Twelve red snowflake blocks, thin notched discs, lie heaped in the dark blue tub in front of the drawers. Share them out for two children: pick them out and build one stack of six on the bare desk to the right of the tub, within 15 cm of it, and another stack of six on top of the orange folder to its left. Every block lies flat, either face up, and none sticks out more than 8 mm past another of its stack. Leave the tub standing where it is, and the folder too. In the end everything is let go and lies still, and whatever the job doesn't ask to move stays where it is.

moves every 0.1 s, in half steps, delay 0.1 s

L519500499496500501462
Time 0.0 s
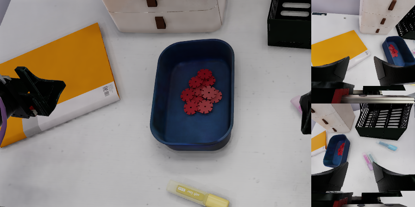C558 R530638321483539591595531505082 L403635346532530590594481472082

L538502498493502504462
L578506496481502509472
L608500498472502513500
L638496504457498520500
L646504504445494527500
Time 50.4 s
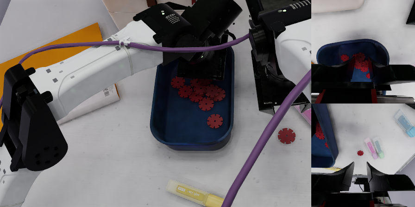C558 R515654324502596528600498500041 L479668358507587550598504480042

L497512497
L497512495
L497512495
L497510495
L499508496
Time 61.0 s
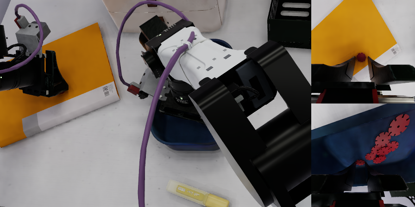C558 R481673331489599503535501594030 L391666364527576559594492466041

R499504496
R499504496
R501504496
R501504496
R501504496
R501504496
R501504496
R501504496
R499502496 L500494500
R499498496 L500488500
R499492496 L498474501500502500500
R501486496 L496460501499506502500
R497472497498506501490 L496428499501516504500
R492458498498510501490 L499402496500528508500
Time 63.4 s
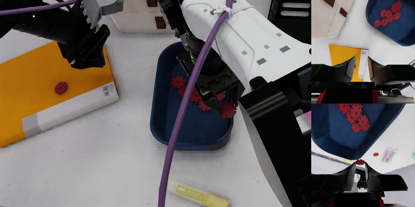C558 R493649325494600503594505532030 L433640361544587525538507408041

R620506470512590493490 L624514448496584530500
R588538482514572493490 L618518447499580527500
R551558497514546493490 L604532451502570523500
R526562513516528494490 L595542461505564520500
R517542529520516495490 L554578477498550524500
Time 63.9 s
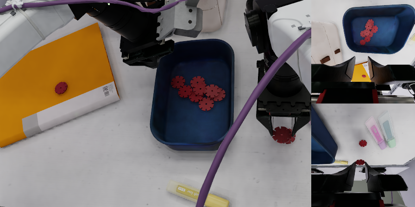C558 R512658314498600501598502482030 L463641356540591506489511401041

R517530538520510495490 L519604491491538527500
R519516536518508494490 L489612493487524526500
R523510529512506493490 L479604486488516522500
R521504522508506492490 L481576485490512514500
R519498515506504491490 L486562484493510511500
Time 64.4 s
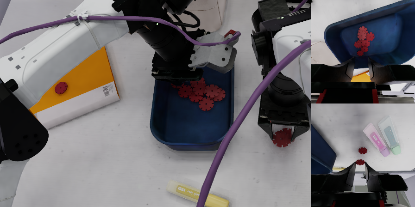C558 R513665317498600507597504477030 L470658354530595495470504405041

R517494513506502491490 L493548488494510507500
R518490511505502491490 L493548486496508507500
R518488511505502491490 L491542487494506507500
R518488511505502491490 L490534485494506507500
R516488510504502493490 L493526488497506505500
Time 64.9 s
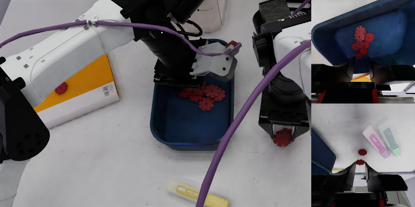C558 R513666317499600508597503476030 L470663354528596494468503405041

R511488511503500495490 L491524487495506505500
R508488510 L490524485494506507500
R501490511 L490524485494506507500
R499494504 L490520485494504507500
R498496499 L493516488497504505500
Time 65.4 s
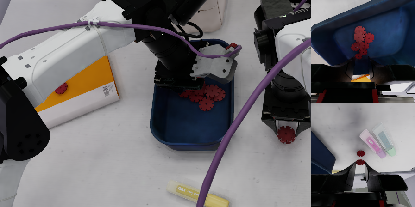C558 R515665319502599510597501476030 L469664354527596493467503406041

L496510491
L497502495
hold
hold
hold
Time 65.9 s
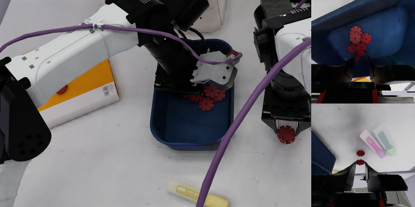C558 R515665319502600510597501476030 L469666352525596491465500406041

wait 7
R501508511504500499490 L501498504496498499500
R506516522509500496490 L500500508494498500500
R506518522509500496490 L504500509492498500500
R506518516507500496490 L507504506489498501500
R506526508 L504512501490498499500
R506536502 L501516496492498500500
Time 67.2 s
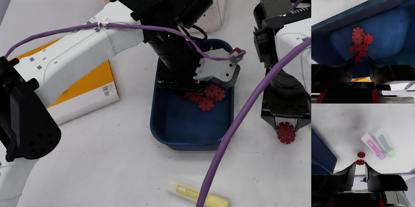C558 R515665321502599513597501476030 L470667353524597490465499406041

R507542498 L499518496492498498500
R508548494 L501520496495498497500
R508546494495502497490 L499524496493498496500
R508542494495502497490 L499522496495498497500
R508534494495502497490 L506508502496498493500
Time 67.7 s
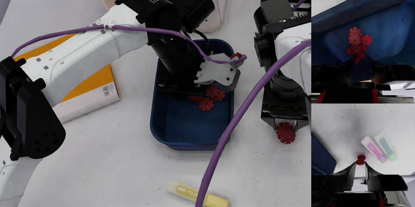C558 R515668322502599514597502476030 L469670352521597488465496406041

R506528491 L509502505498498493500
R507526489 L509502505498498493500
R507526489495502497490 L509502505498498493500
R507526489 L509502505498498493500
R507524489 L509502505498498493500
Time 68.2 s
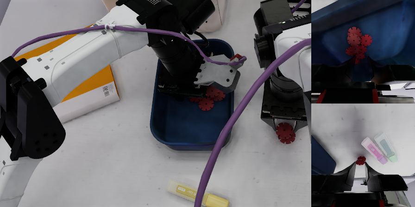C558 R515670322502599514597502476030 L469670352521597487465495406041

R506514493 L509502505498500493500
R504506499 L509502505500500494500
L507502504
L507502504
L507504504
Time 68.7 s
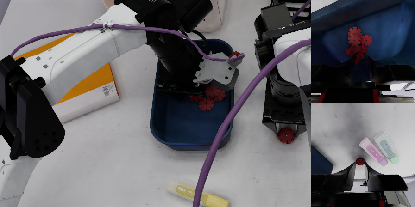C558 R516672321503599512597500476030 L469670352523596486466494406041

L508504502
L508504502
L508498502
L508494502
L510494501
L515494498
L515498498
L513502497
L505504497
L499506496
L494506492
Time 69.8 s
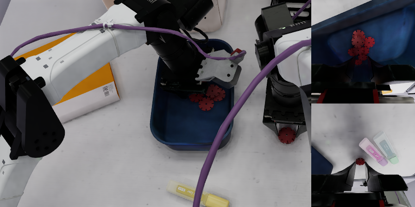C558 R516672321503599512597500476030 L471670354527596487465497406040

L492506490498502506500
L493506488496502507500
L491506487496502507500
L490506489496500507500
L489504493498500506500
L491504494498500506500
L491504494498500506500
L491504494498500506500
L491504494
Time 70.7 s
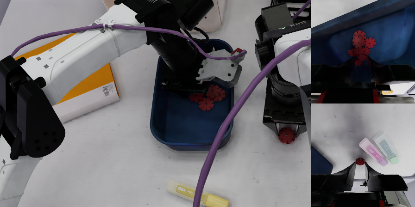C558 R516672321503599512597500476030 L471670354527595488465498406040

L493504494
L495504497
L497504497
hold
hold
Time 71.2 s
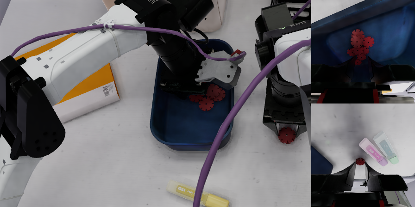C558 R516672321503599512597500476030 L470670353525596487465497406040

hold
hold
R500498500500500500514 L500502500498500499482
R500498500500500500512 L500502500498500499482
R499498502502500501510 L501502498498500499487
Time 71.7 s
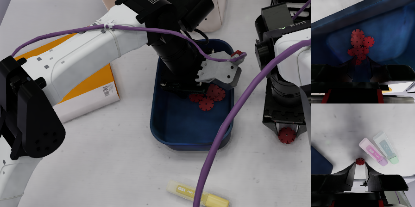C558 R516672321503599512597500476036 L470670353525596488465497406033

R499498502 L501502498498500499493
L501502498498500499493
L501502498498500499493
hold
hold
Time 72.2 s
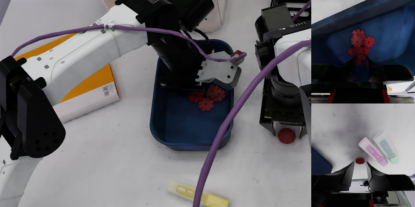C558 R516673321503599512597500476042 L470670353525596488465497406030

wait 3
R499498502
R499498502
R499496504
R499496504
R499496504
R499498504
hold
hold
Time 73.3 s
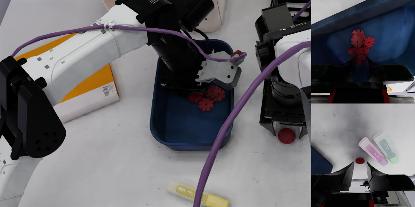C558 R516672321503599513597500476042 L470670353525596488465497406030

hold
R499494502 L501500498
R499488502 L501496498
R500488500 L501490498
R499488502 L501484498
R499490504 L498466499503496497490
R499492504 L498446499508490492490
R499480504498496499500 L499402502511476489490
R499468504498494499500 L499358504514460485490
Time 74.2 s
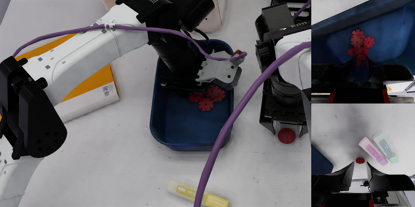C558 R516672321503599513597500476042 L470670352524596486466495406030

R495442503500484500500 L482310520520438478490
R494424498498474501500 L466264534530420473490
R491400495498458501500 L412286543527404482490
R489386493495448503500 L356338542519392497490
R471390499491438502500 L308410544505382514490
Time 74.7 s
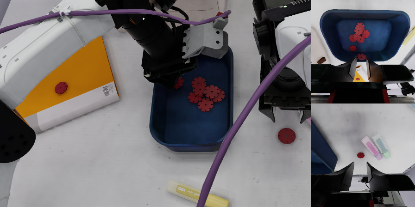C558 R516660324502599517599500485042 L462649349531595495501495400030

R454398502487430501500 L294454549498378522490
R424432515485424502500 L299466554505382520490
R405472522481420501500 L304458553515386514490
R398512526475418500500 L306446560526394511490
R395528530476418498500 L308438575535402509490
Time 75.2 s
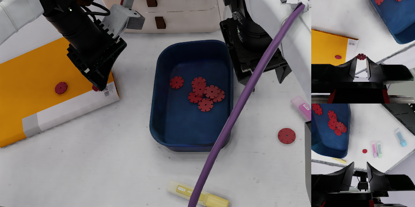C558 R505640331495598519597501524042 L422649351515599497567488427030

R395526536484420500500 L327454582537418508490
R394520540491422504500 L341478576535434509490
R412522549495428505500 L396512557532460511490
R429526558495436503500 L440534546532480511490
R450556557491442502500 L474532545535492509490
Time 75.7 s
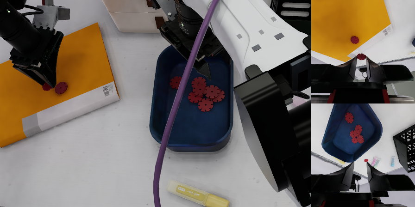C558 R486641343487598514578501563042 L393652356509600502593492465030

R462586548488444499500 L485520550537496508490
R481610516482450497500 L485500558540496506490
R489618493482454497500 L481488557538494506490
R493606481484464498500 L479476554535494507490
R488596484487472501500 L483468549533496509490
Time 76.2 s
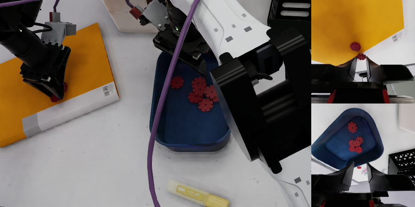C558 R483655349487599504559504581042 L392663356509599504594493465030

R481570495495480503500 L484464545531496508490
R475560493497484505500 L483462541529496508490
R474552489497486505500 L481462539527496509490
R474544487495486505500 L481462539527496509490
R476532489497488505500 L484462535525496507490
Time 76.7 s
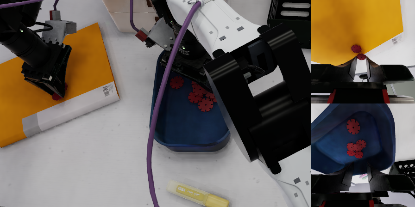C558 R484665347488599501553506585042 L392663358509599508594494465030

R479522492497490505500 L486464529521496506490
R482520491495492503500 L490472520515498504490
R482518489495492503500 L493488511508498502490
R484516490495492503500 L497502503
R484516490495492503500 L499506498
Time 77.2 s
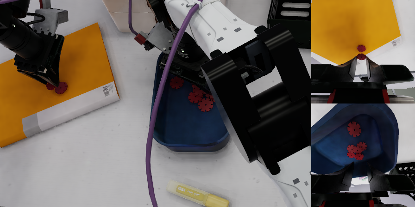C558 R483666348487599501552506585042 L390658362506598519594501466030

R487516488495494503500 L501506496
R492516490493496502500 L501506496
R498514493 L501506496
R501510498 L501506496
R502510499 L501506496
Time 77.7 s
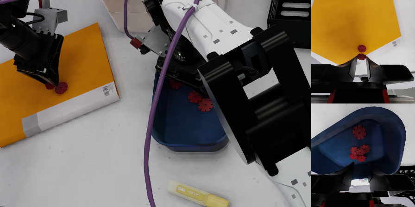C558 R480667346485599500549508587042 L390658362506598519594501467030

R501504502 L501506496
R501498504 L501504496
R501496504 L501504498
R501496504 L501504498
R501496504 L501504498
R499496502 L501504498
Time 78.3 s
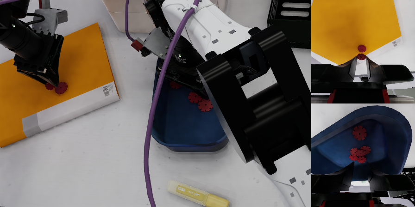C558 R480668346485599498549509587042 L390658362506598519594501467030

L501504498
L501504498
L501504498
L501504498
L501504498
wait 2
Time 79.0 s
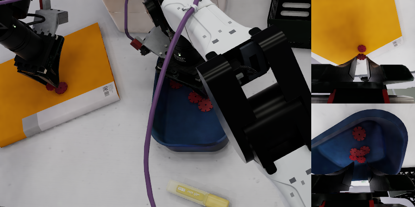C558 R480668347485599499548508587042 L390659362505598518594501467030

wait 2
R501502502503508497500 L505504503504502499490
R503502505503518495500 L510508509509502498490
R502504509505528495500 L511510513513502497490
R503504511508532494500 L513508522518502496490
R503506513508526494500 L512500526518502496490
R505506512506518493500 L510492525518500496490
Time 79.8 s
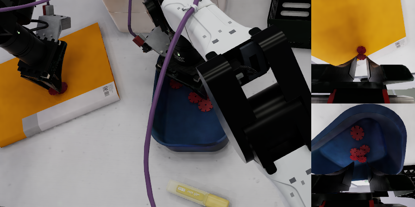C558 R480668346486599500557508582042 L390662361505598518594501467030

R504514507505510495500 L508486523515500498490
R504520507505506495500 L508486517513500497490
R504526507505504495500 L508492515511502497490
R505528505503504495500 L507498512511502499490
R505526503503504495500 L507500512511502499490
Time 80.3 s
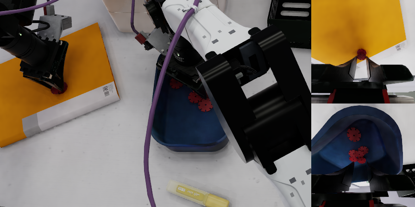C558 R480669347487599502561507579042 L390664362506598521594501467030

R505524503503504495500 L508502515511502499490
R506520502502504494500 L508500515511502499490
R505516503 L508498515511502499490
R505514503 L508496515509502498490
R503512503 L507494512509502498490
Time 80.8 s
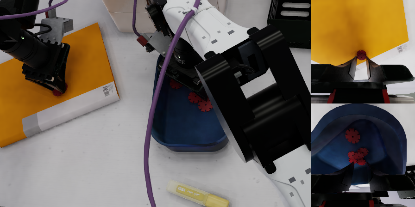C558 R480671347487599502561507579042 L390666362506597522594502467030

R503508505 L507492512509502498490
R503506503 L507492512509502498490
R502506501 L507492512509502498490
R501506498 L507492512507502498490
R501504498 L508490510507502498490
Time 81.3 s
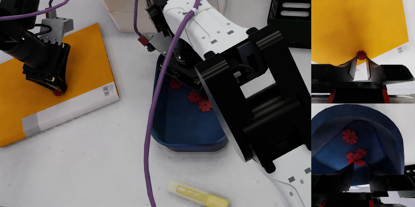C558 R481672348489599503562504578042 L390666362506597523594502467030

R499504498 L506490508
R501502498 L507490506
L505492503
L504492499
L502494499
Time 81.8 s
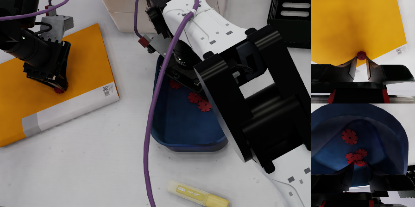C558 R481673348489599503562504578042 L391666364507597525594502467030

L501494496
L501496496
L501496496
hold
hold
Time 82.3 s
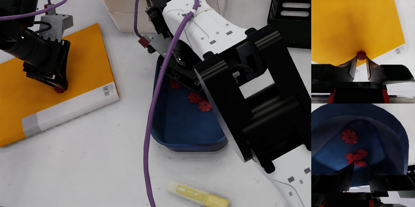C558 R481673348490599503562504578042 L391665364507596526594502467030

L499500496
L499500496
hold
hold
hold
hold
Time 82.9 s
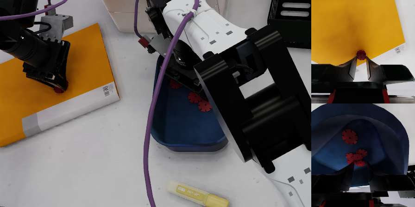C558 R481673347490599503562504578042 L391665363507597525594502467030

hold
hold
R500498500499500502481 L499498502500500500514
R500498500499500502481 L499498502500500500511
R500498500499500502486 L499492502500500500509
R500498500502500501493 L499486504
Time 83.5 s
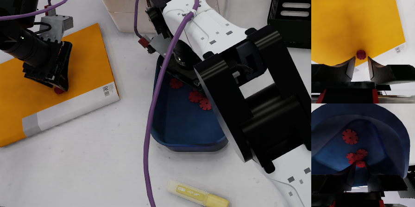C558 R481673347489599503562504578030 L391665363507597524594502467041

R496482501502504501493 L501468504502500501505
R489466501500506500493 L500452506504502501505
R480426505505520503490 L503412511506504500500
R466388510513532506490 L507380512507506498500
R469356498514552508490 L546370498505512497500
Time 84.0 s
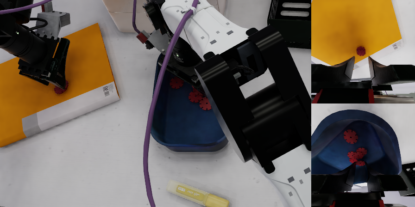C558 R479669349488599505565504576030 L391659363507597524594501466045

R480332480514566508490 L582378479502516499500
R541352447503584503490 L628426454499520498500
R595374422499594498490 L650466443494518498500
R637416398489600493490 L653494446496512499500
R658452397487602488490 L653500460499508498500
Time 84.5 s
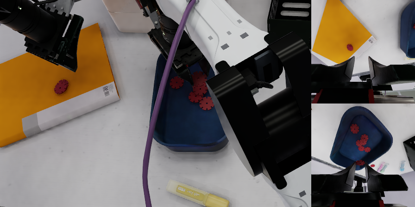C558 R480648341489599510589506546030 L413641358514595526587500451045

R656480405492598490490 L655504479502506499500
R647494407498592491490 L658514490502504501500
R614522423506574493490 L658526499502504501500
R584544448514560493490 L657528501504504499500
R546568481516538494490 L656532504507502498500
